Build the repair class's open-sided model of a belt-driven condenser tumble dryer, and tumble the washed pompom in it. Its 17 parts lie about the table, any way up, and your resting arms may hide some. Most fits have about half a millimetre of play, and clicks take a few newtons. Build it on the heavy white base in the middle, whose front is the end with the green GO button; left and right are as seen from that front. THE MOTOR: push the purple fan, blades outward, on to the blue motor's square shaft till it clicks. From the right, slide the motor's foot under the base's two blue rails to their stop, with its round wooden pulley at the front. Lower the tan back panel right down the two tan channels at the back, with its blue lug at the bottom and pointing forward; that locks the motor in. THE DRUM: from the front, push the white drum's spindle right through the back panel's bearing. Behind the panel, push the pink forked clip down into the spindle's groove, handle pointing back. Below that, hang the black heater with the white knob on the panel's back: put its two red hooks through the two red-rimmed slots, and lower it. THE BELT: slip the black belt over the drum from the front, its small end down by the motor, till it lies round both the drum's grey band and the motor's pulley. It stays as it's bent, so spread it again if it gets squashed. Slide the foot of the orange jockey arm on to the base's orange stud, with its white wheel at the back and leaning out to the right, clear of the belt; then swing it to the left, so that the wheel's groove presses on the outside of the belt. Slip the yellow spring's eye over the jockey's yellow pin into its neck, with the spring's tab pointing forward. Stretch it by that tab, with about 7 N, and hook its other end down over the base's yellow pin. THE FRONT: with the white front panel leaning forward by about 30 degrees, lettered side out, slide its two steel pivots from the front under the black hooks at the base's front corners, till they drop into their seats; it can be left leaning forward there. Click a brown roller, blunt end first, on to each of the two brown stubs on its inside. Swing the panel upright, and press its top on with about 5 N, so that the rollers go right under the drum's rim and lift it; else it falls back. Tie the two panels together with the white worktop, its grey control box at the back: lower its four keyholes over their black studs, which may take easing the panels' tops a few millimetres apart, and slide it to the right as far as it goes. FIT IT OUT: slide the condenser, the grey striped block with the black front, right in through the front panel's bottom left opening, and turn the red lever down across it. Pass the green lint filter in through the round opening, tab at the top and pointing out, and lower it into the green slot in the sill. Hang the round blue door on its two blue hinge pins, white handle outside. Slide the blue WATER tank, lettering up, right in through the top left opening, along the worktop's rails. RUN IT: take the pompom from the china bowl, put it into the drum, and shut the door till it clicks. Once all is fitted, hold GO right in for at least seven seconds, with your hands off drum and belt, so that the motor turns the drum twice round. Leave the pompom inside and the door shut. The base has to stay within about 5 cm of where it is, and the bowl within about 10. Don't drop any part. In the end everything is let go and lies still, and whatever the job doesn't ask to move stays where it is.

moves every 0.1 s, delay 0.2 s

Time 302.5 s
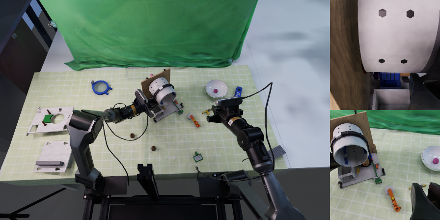C561 R551675348475555580597507525013 L489717380581531551553501415011

L501496501
L501496501
L501497501
L501497501
L501497501
L500497501
L500498501
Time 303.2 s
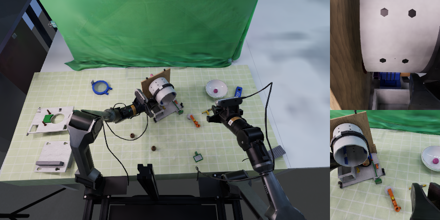C561 R551675348475555580597507525013 L490717380581530551553500415011

L500498500
L500498500
L500498500
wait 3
L500501499501501500514
L500503499501502500505
L500503499
L501503498
L501503498
L501503498
L501503499
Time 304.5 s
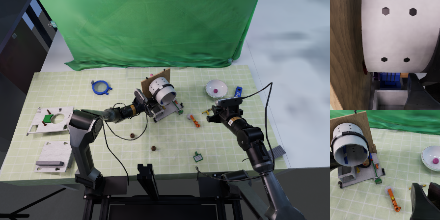C561 R551675348475555580597507525013 L489717380581529550553499415015

L501502499
L500502498
L500502499
hold
hold
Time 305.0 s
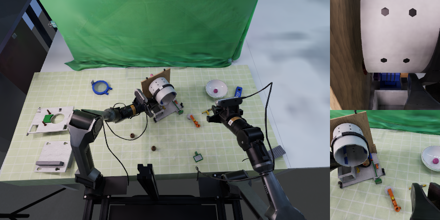C561 R551675348475555580597507525013 L490717380582529550552500415015

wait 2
R498505502498499499500 L497500497
R496509505495498497500 L495499496
R493519509490496494505 L488497492
R490528513484494491505 L482495488
R489536514481492488507 L478494486
R489539513479491487505 L478494485
R489540511480490487507 L477494488499498501500
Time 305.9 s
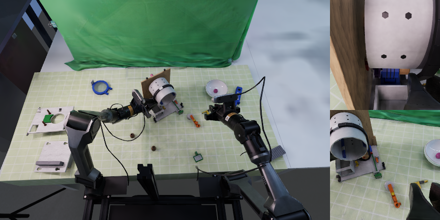C561 R548682352476567570596504528020 L485715377582528550552501414015

R490540509480489487505 L476493491499497502500
R490542507480489487500 L473488503502491505500
R491540505480488488500 L471484514504486509500
R491540503480489488500 L468482520504482511500
R492539501481489489500 L465481524504479512500
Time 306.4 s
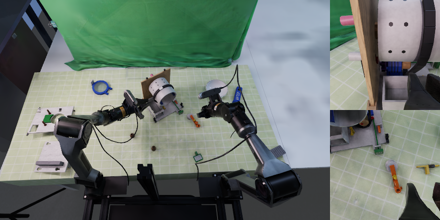C561 R544698356482588545592499540026 L476709376578529556556507418015

R494528499486491492500 L472487518502484509500
R496528498486491492500 L472484517502484508500
R495530498485491491500 L470479516502482508500
R496527497487492492500 L473481514501484506500
R497528495486491492500 L470479511500483506500
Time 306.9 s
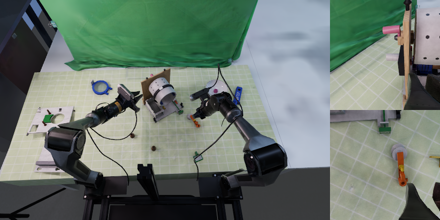C561 R542711357488597522586499550026 L465701384560534573571520433015

R497530495485491492500 L469477507500482505500
R497527495487491492500 L472479505499484505500
R498517495491494495500 L471477500497483504500
R500508495495496497500 L469476496495482503500
R500503496498497498500 L473479494494484502500
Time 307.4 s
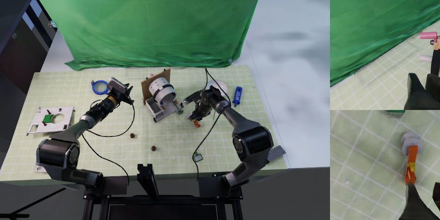C561 R541721357495600505582501558026 L454692387540536584582527450015

R500503496498498498500 L472480489493483500500
R500503496498498498500 L470480484493482499500
R500503496 L470479482493483499500
R500503497 L475480475491485497500
R500502499 L481482467490488495500
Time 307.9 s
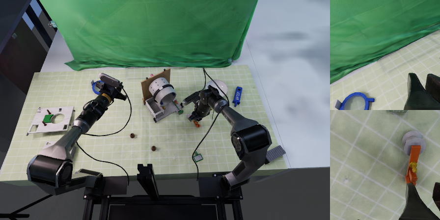C561 R540721356496600504581501559026 L443681383519541589591527468015

L486485462489491494500
L491489458487493493500
L495492456486496493500
L498494455486497493500
L503496453486500494500
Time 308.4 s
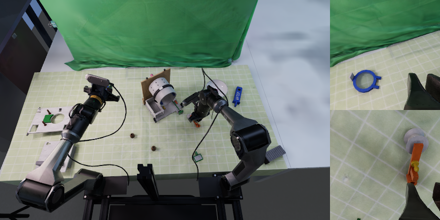C561 R541722356497600503580501559026 L436673369511551585596516478015

L506497453486502494500
L507498456487503494500
L506501467490503495500
L506502472491503496500
L506502474492503497500
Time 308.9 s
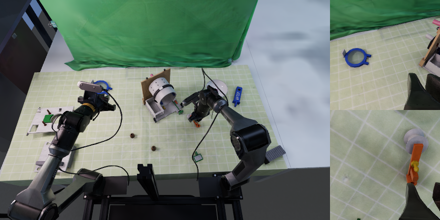C561 R540722356497600503580501559026 L438670353517561577597505475015

L506501475493504498500
L506501478494504498500
L506501481495503498500
L505501483495503498500
L504501485495502498500
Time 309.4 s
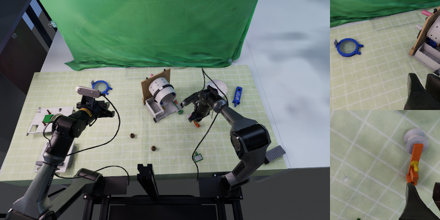C561 R540722356497600503580501560026 L440669346521565573596501471015

L504502485495502498500
L503502486496502499500
L503502486496502499500
L503502489497502499500
L503502492497501499500
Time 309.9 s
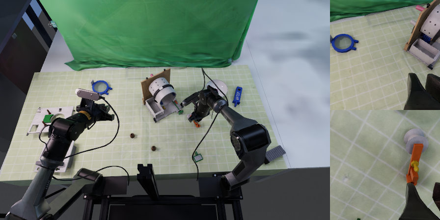C561 R540722356497600503580501560026 L440669342524567570595498469015

L502502494497501499500
L502502494
L501502494
L501502495
L500502496
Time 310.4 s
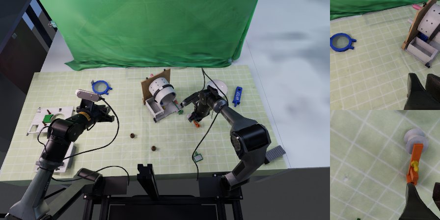C561 R540722356497600503580501560026 L441668341525568569595497468015

L500501497
hold
hold
hold
hold
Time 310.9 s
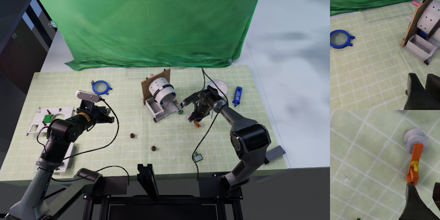C561 R540722356497600503580501560026 L441669340525569568595496468015

R500508500
R499515500
R500515500
R500516499
R500516499501500501500
R500516499
R500514499
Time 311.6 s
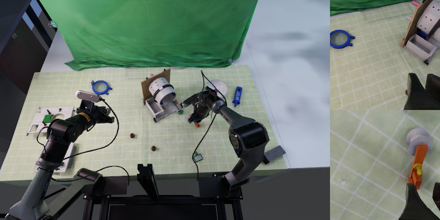C561 R540726356497600503580501560026 L441669340525569568595496468015

R499512500
R499511500
R499512499
R499512499
R499510499
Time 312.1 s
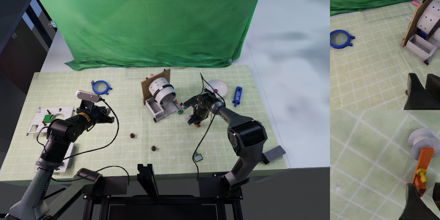C561 R540730356497600503580500560026 L441669340525569568595496468015

R499507499
R499505498
R499503498
R500503498
R500502498
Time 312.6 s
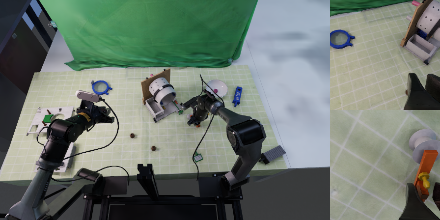C561 R540732356497600503580500560026 L441669340525569568595496468015

hold
hold
hold
hold
R500500500500500500474
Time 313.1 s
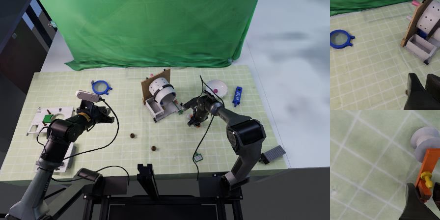C561 R541733356497600503580500560026 L441669340525569568595496468015

R500500500500500500474
R500500500500500500488
R500500500500499500494
R500500500500499500494
R500500500500500500494
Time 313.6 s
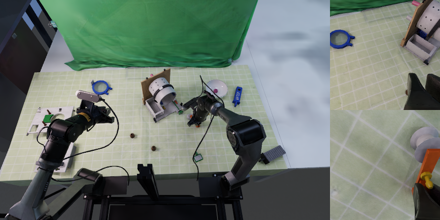C561 R540733356497600503580501560007 L441669340525569568595496468015

hold
hold
hold
hold
R500496500
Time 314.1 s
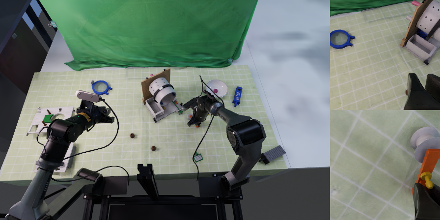C561 R540733356497600503580501561007 L441669340525569568595496468015

R500493500
R500485499
R500477500
R502476511507502501494
R503480521513505501494
R504489531518508502494
R505494538522509502494
R505497539523509504494
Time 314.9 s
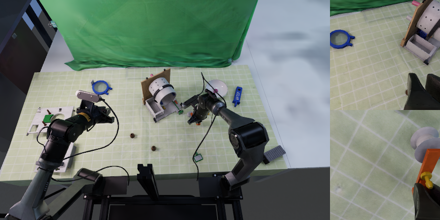C561 R540728359496599511582497557007 L441669340525569568595496468015

R504496539524508505494
R501494537524507507494
R499492536524506508494
R495490533522504510494
R491488530521503512494
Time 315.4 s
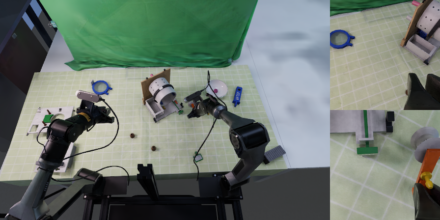C561 R541729373492591541588487546007 L441669340525569568595496468015

R491491522517502512494
R492495516514502512494
R489492514514501514494
R484487515517499515494
R479483512517496519494
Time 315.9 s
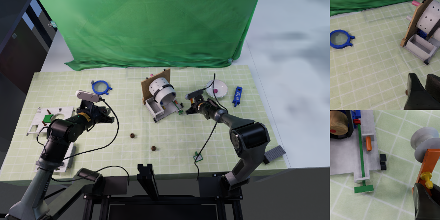C561 R537727381481577561592492539007 L441669340525569568595496468015

R475482508517494521494
R474483502515493522494
R473483498514493523494
R473484495511492524494
R474487493509492523494
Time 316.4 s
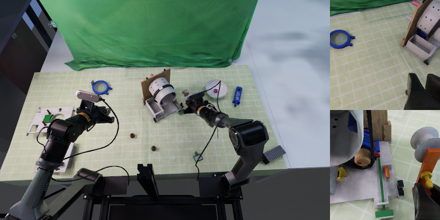C561 R527722383458554573589508545007 L441669340525569568595496468015

R482490495506494516494
R489499500504497509494
R494506504503499504494
R496510505502499502494
R497506505
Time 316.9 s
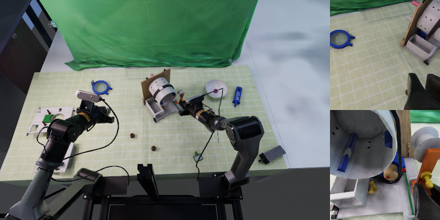C561 R520721381444539573583523551008 L441669340525569568595496468015

R497503505
R496502506
R496502507503500501494
R496501508503500501494
R496500509504500501494
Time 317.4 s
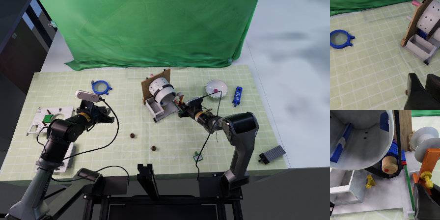C561 R520726381444540573583524551008 L441669340525569568595496468015

R496499508504499501494
R496497507503499501494
R497495506503499501494
R497493505503499500494
R497494505503499500494
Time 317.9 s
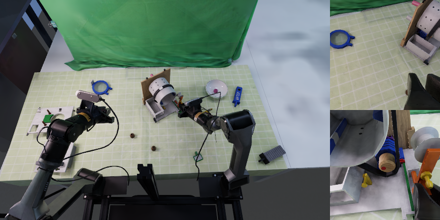C561 R520728382444539573583524551008 L441669340525569568595496468015

R497494504503499500494
R497494504503499500494
R498495503
R498496502
R499498501
hold
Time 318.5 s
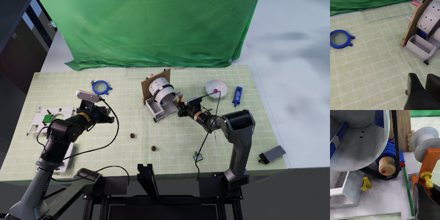C561 R519727383444538574583523551008 L441669340525569568595496468015

hold
hold
hold
R499504500
R499508501
R499508500
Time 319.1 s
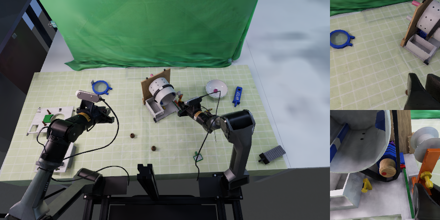C561 R519727384443537574582523552008 L441669340525569568595496468015

R499505501
R499502503
R498501504
R498500505
R498501504
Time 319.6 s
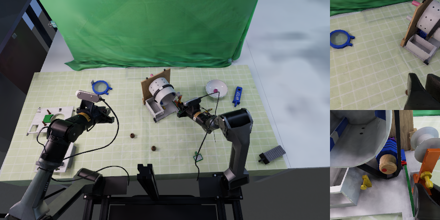C561 R518729384443537573582522553008 L441669340525569568595496468015

R498501504
R497500505
R497500505
R497500503
R498500501
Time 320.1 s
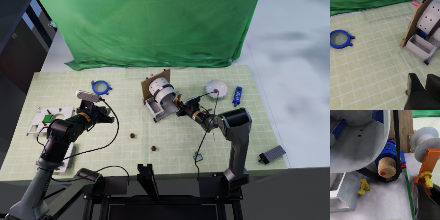C561 R517729386443537574582522553008 L441669340525569568595496468015

hold
hold
R498500502
R497500505
R496500506
R496499506
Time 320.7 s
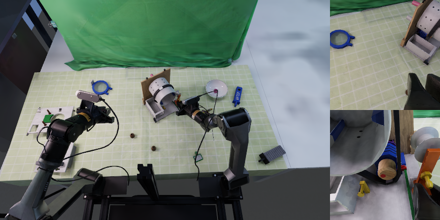C561 R517729387443537574582522552008 L441669340525569568595496468015

R496499506
R496499507
R496499503504501494494
R497499499508501487494
R497499498512501481494
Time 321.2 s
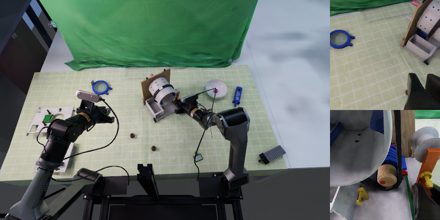C561 R515729389444537574583521552008 L441669340525569568595496468015

R497499497513501479494
R497500497513501480494
R497500498512501481494
R497500498511501481494
R497500498511501482494
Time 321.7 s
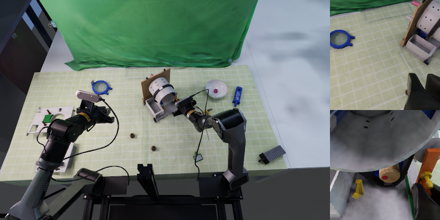C561 R514729389455538581585490552008 L441669340525569568595496468015

R498500498508500488494
R499500499505500493494
R500500499502500498494
hold
hold
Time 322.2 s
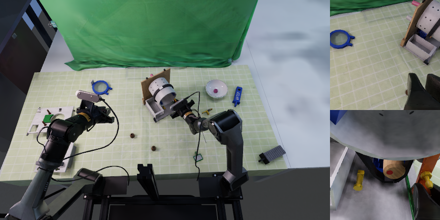C561 R513729388461537584582472550008 L441669340525569568595496468015

hold
R500500500501500499514
R500499500501500499508
hold
R502501500
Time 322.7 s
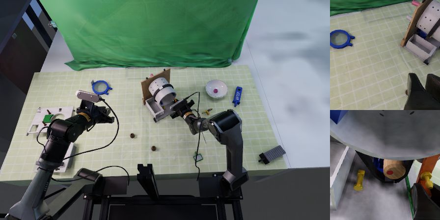C561 R513728388461536585581471550016 L441669340525569568595496468015

R502502500
R502502500
R501502499
R501502499
R501502499
R501502500
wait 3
R502500496
R503498494
R506495487
R508490483
R509486479
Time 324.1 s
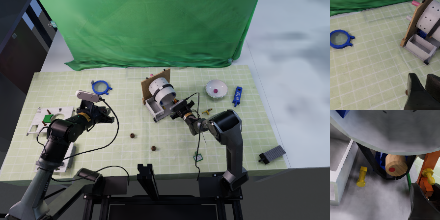C561 R514729386461537584581471551016 L441669340525569568595496468015

R509483479503500502500
R514474480503500503500
R519465482503501504500
R527464490501501506507
R535471497499501507507
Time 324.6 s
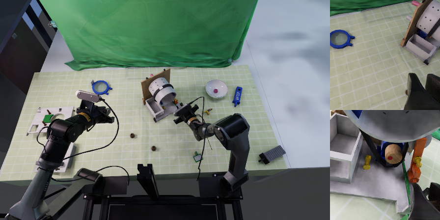C561 R519723377461536585582471550016 L441669340525569568595496468015

R535479500498500506505
R537487498496500505506
R539492495495500505505
R534496494495501505500
R534501490494501504500
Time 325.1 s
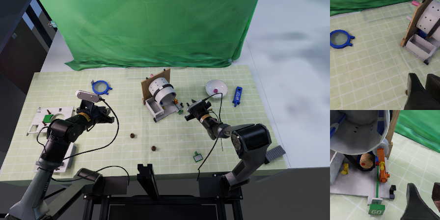C561 R534714377460536585585479549026 L441669340525569568595496468015

R535505487493502503500
R536508486493502503500
R533513483492502503500
R531516480491502503500
R528515480492502503500
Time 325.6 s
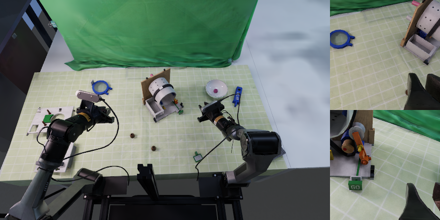C561 R550717373462543582588488547026 L441669340525569568595496468015

R519509485495501503500
R512509489496501503500
R508511491497501503500
R507513491497501503500
R505513492498500502500
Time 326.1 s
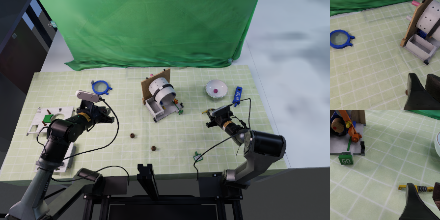C561 R559723367464549579589494545026 L441669340525569568595496468015

R504511493498500501500
R503509494
R503508495499500501500
R503507495
R502507495499500502500
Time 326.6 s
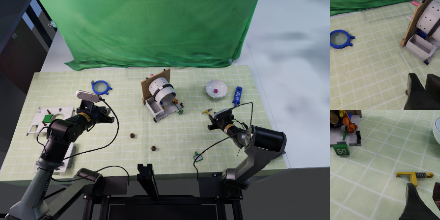C561 R561727365465551578590497543026 L441669340525569568595496468015

R502506495
R501504496
R499502497
R498501498
R498501498
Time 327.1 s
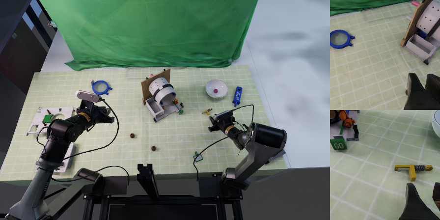C561 R562729364465552578591498542026 L441669340525569568595496468015

R499501498
R499500498
hold
hold
hold
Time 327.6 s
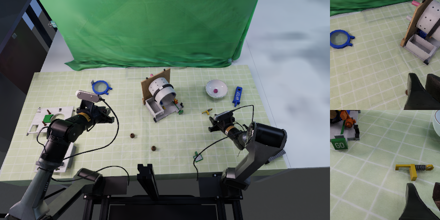C561 R562729364464551578590499543026 L441669340525569568595496468015

hold
hold
R497504506
R494508512
R495506512
R496504516
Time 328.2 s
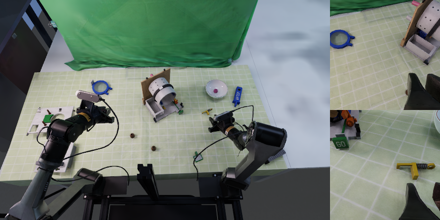C561 R561732364463553577590500543026 L441669340525569568595496468015

R497503517
R497503517
R497501514
R497500513
R497500512
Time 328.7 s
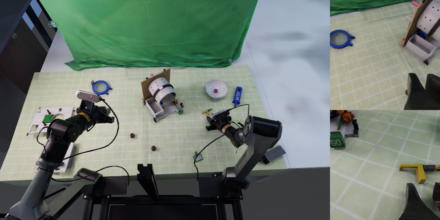C561 R560735368463553577590500543026 L441669340525569568595496468015

R497500513
R497500513
R498499512
R499498509
R499497507
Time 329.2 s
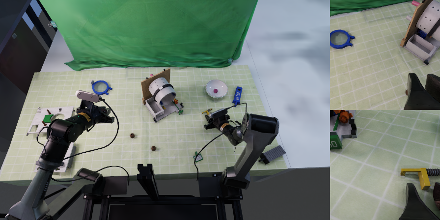C561 R558736370464553577590500543026 L441669340525569568595496468015

R499496506
R500496506
R500496506
R500497505
R500498503
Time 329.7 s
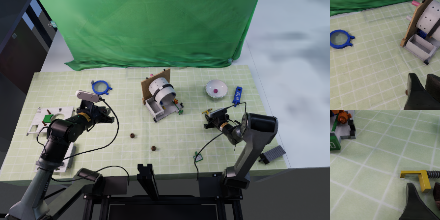C561 R558736371464552577590499543026 L441669340525569568595496468015

R500499502
hold
hold
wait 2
R500500500500500499474
R500500500500500499474
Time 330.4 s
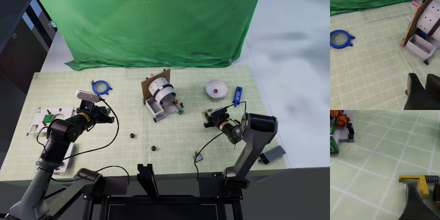C561 R558736372464552578590499543026 L441669340525569568595496468015

R500500499500500500488
R500500499500500500495
R500500499500500500495
R500500499500500500495
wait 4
R500497499
R500494499
R500486499
R500479499
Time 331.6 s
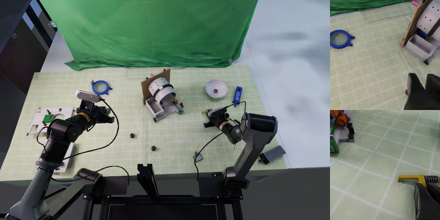C561 R558735373464551578590498543006 L441669340525569568595496468015

R492475502500499499496
R486474505502499497496
R475475509504499496496
R468477510505499496496
R467479511506499496496
